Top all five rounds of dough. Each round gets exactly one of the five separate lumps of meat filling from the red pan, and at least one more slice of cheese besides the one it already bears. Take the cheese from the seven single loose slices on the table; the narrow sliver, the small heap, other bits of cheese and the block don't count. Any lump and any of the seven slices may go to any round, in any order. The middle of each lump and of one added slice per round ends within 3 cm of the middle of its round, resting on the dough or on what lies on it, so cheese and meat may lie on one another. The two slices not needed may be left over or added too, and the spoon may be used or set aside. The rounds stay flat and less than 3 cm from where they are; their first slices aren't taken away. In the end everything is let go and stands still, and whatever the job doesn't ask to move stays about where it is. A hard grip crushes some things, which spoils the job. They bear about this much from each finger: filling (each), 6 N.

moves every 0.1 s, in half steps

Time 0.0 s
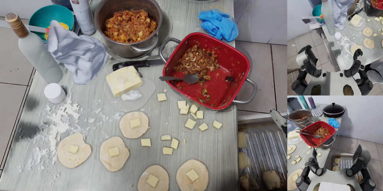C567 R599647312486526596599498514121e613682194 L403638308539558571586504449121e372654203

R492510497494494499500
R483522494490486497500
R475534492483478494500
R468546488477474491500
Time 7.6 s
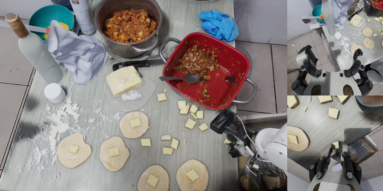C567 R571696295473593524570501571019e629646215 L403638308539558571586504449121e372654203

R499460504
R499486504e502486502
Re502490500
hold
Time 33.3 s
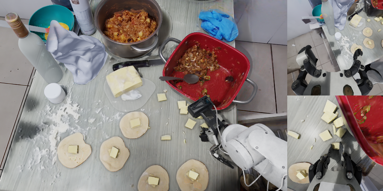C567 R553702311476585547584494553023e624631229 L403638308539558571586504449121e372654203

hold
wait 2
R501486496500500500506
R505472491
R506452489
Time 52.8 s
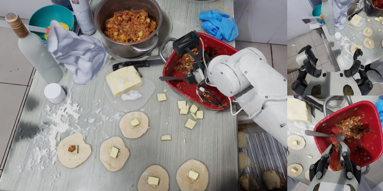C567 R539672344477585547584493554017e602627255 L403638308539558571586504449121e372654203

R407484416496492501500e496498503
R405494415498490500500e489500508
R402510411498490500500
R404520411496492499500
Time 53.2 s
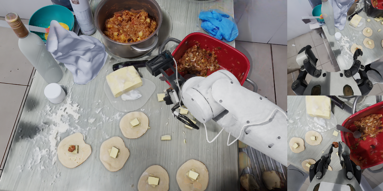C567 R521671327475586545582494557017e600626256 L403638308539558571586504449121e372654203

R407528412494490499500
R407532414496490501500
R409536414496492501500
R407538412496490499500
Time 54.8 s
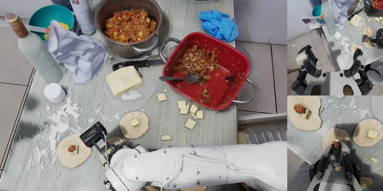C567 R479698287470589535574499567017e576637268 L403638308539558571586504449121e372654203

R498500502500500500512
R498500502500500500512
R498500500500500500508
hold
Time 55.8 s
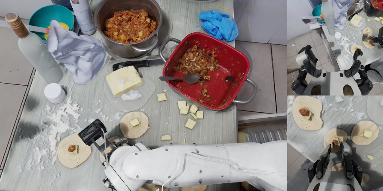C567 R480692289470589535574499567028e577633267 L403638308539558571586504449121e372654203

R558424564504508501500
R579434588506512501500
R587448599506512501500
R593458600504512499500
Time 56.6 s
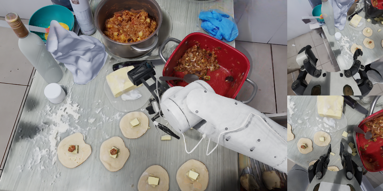C567 R514673325475586544582495557028e595625259 L403638308539558571586504449121e372654203

R597474601504512499500
R597486601504514499500
R597496601504514501500
R597516601504512501500
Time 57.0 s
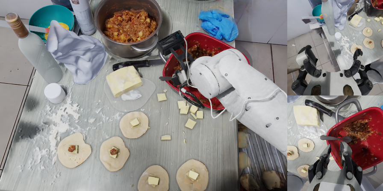C567 R532670346478585548586493551028e597625258 L403638308539558571586504449121e372654203

R597530599504512499500
R590542590504512499500
R581546583504512499500
R569546569500508500500
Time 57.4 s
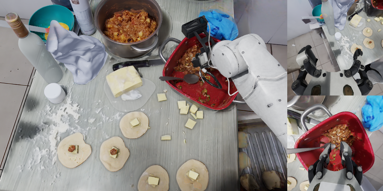C567 R550678364481583552589492545028e594629261 L403638308539558571586504449121e372654203

R557538558500506500500
R542526542
R530520528
R514510514
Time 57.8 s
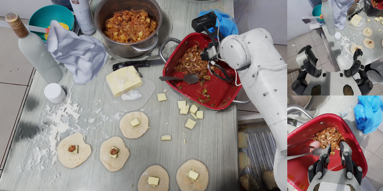C567 R557683372483583553590492543028e588631264 L403638308539558571586504449121e372654203

R505504505
hold
hold
hold
R500522500
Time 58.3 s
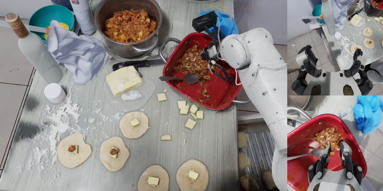C567 R558683373483583553590492542028e587632264 L403638308539558571586504449121e372654203

R500542500
R502554498
R502550498
R504538497
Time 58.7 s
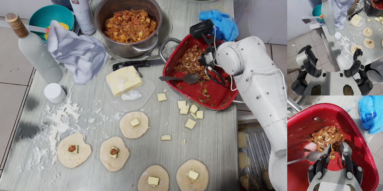C567 R557693373482583553590492543028e587635264 L403638308539558571586504449121e372654203

R504528497
R504514499500500500495
R502506500500500500495
R502500500500500500495
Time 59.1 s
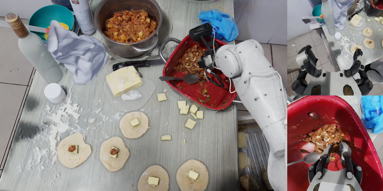C567 R557695373482583553590492543024e587636264 L403638308539558571586504449121e372654203

R502500500498500500495
R502500500500500500495
R502500500500502500495
R500500500500500500495
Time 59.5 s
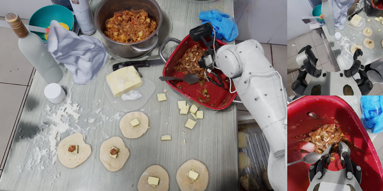C567 R558695373483583553590492543019e587636264 L403638308539558571586504449121e372654203

hold
hold
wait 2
R502488498
R503474495
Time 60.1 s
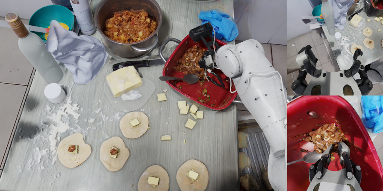C567 R558694372483583552590492543017e588636264 L403638308539558571586504449121e372654203

R505450493
R507432491
R503452495
R502480500
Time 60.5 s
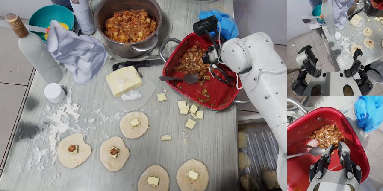C567 R559685371482583553590492543017e590632263 L403638308539558571586504449121e372654203

R500498500
hold
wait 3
R479484481
R458472462
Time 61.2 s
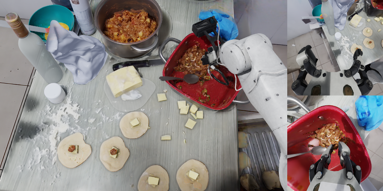C567 R556684368483583553590492542017e592631262 L403638308539558571586504449121e372654203

R429452442498496500500
R415442427496496501500
R404440421496496501500
R403448417496496501500
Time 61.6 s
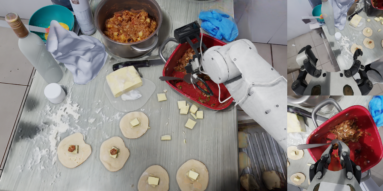C567 R540674353483585549590494542017e595627260 L403638308539558571586504449121e372654203

R401464413496494501500
R398474410496494501500
R396498410494494499500
R394514410496494499500
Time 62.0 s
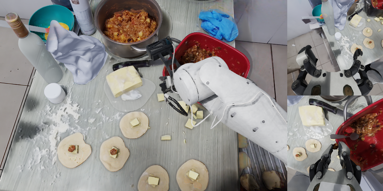C567 R520671335482587546590496544017e593624261 L403638308539558571586504449121e372654203

R400538411494494501500
R403554413494494501500
R414570421494496501500
R421576427494494499500
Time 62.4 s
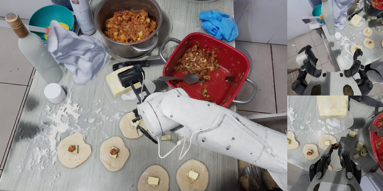C567 R502682319480589542589498546017e586628264 L403638308539558571586504449121e372654203

R446578449494496499500
R463576465494496501500
R486560484
R493546491
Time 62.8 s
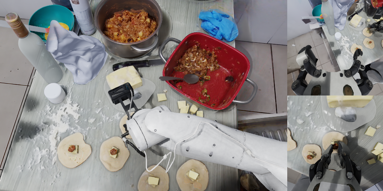C567 R495695314479590539588500547017e582635266 L403638308539558571586504449121e372654203

R497524496
R497510496
hold
hold
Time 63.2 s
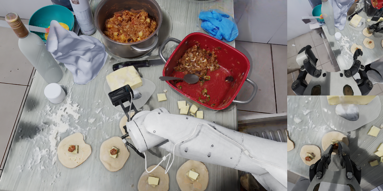C567 R495697313479590539588500547017e582636266 L403638308539558571586504449121e372654203

R500500500502500500512
R500500500502500500512
R500500500500500500508
hold
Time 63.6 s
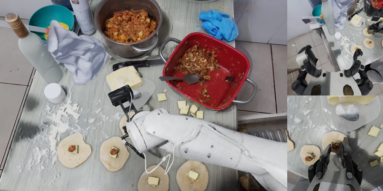C567 R495697313479590539588500547028e582636266 L403638308539558571586504449121e372654203

hold
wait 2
R502476502
R503450506502498500500
R518418530506496499500
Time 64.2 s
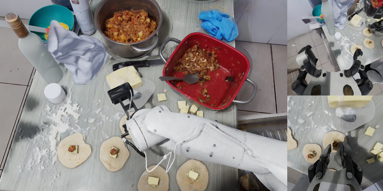C567 R496691314479590539587499549028e583633265 L403638308539558571586504449121e372654203

R537402547508496499500
R559400572510498499500
R567406583510496499500
R576420592508498499500
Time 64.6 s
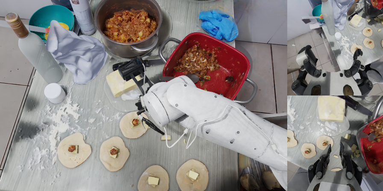C567 R507673328479588543585495553028e587624263 L403638308539558571586504449121e372654203

R578430596508498499500
R585452601508498499500
R587470603508498501500
R587502603508498501500
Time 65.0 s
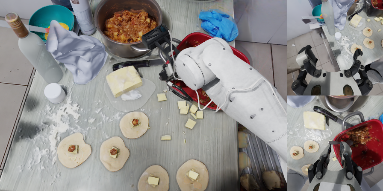C567 R523665348477585547583491556028e589622262 L403638308539558571586504449121e372654203

R587528601508498499500
R577556588504498499500
R568568577504498499500
R553568559
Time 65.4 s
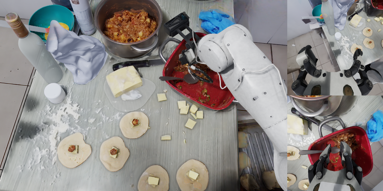C567 R538675365476583550581488558028e586627264 L403638308539558571586504449121e372654203

R543562546502500500500
R529544532
R523534523
R510516513
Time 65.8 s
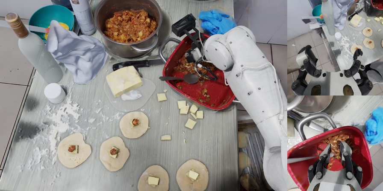C567 R543683372476583551581488558028e583631266 L403638308539558571586504449121e372654203

R503506504
hold
hold
R498520500
R498540500
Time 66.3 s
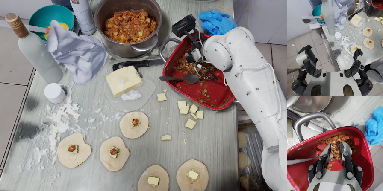C567 R544685372476582551581488558028e582632266 L403638308539558571586504449121e372654203

R500554498
R502552498
R502540498
R502528498
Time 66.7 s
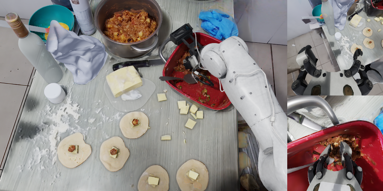C567 R543694372476583551581488558028e582636266 L403638308539558571586504449121e372654203

R502514500500502500495
R502506500500502500495
R502500500500500500495
R502500500500500500495
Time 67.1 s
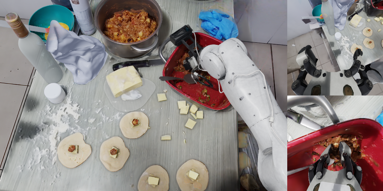C567 R543695372476583551581488557022e582636266 L403638308539558571586504449121e372654203

R502500500500500500495
R502500500500500500495
R500500500500500500495
hold
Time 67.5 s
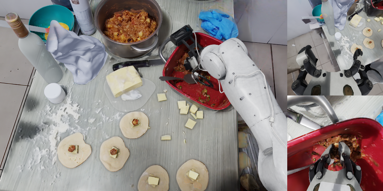C567 R544695372476583551581488557017e582636266 L403638308539558571586504449121e372654203

hold
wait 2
R502486498
R503474495
R507450495
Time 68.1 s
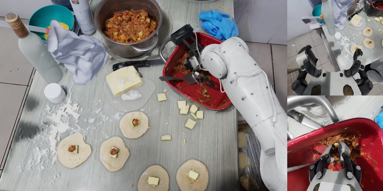C567 R544693371476583550581488558017e583635265 L403638308539558571586504449121e372654203

R509434493
R506452497
R502480502
hold
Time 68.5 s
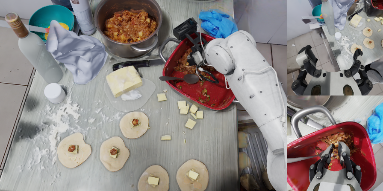C567 R545686370476583551581488558017e586632264 L403638308539558571586504449121e372654203

hold
R493482477
R485466452
R473444425498496500500
R466436406496494501500
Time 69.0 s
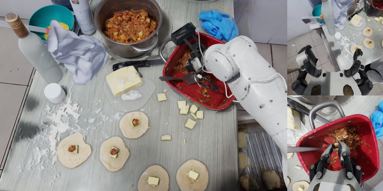C567 R541679359476584549581489558017e594629260 L403638308539558571586504449121e372654203

R461438395498492500500
R459446387498492500500
R459468381498492500500e548500467
R458482379498494500500e542506470
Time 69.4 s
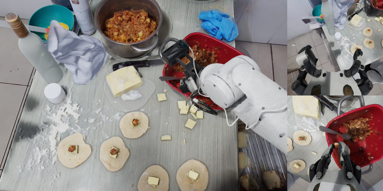C567 R533671335474585546579491561017e604626253 L403638308539558571586504449121e372654203

R456504377496494501500
R456516377494492501500
R460524376494492501500
R460530378496492501500
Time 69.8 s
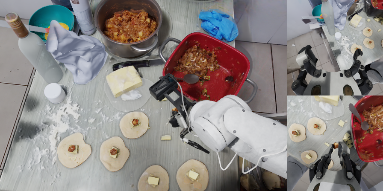C567 R525674311472586542577493564017e610628249 L403638308539558571586504449121e372654203

R460534378496492499500
R458536379494492499500
R458538379494492501500
R460538378496492501500
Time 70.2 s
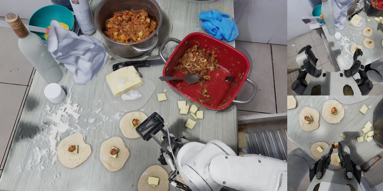C567 R517681286470588538574496567017e611630248 L403638308539558571586504449121e372654203

R463544386496492499500
R465546396496492499500
R473556425494494501500
R483562450496494501500
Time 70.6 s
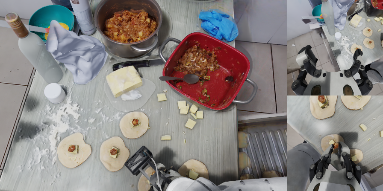C567 R511691269469588535572497570017e608634251 L403638308539558571586504449121e372654203

R494554475e491520507
R498542484
R499522496
R499508496
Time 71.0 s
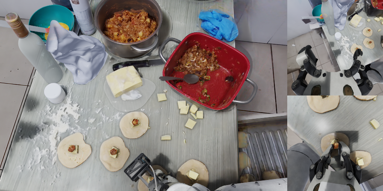C567 R510698266469589534571498570017e607637252 L403638308539558571586504449121e372654203

hold
hold
R500500500500500500512
R500500500500500500512
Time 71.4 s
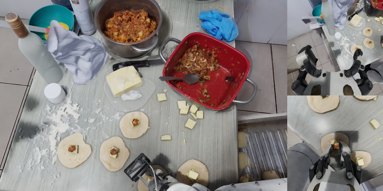C567 R510698266469589534571498570023e607637252 L403638308539558571586504449121e372654203

R500500500500500500509
hold
hold
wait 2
R501478504
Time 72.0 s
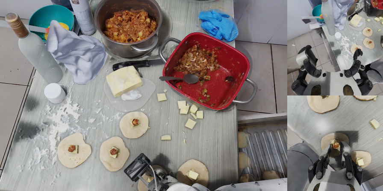C567 R510697266469589533571498570028e607636252 L403638308539558571586504449121e372654203

R501456508500502500500
R512434541502506500500
R524426569504510499500
R535436602504514499500
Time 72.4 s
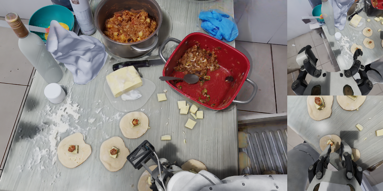C567 R513686275471589535573498568028e609631250 L403638308539558571586504449121e372654203

R541450615504514499500
R548458620502514500500
R547460616502514500500
R547460618502516500500
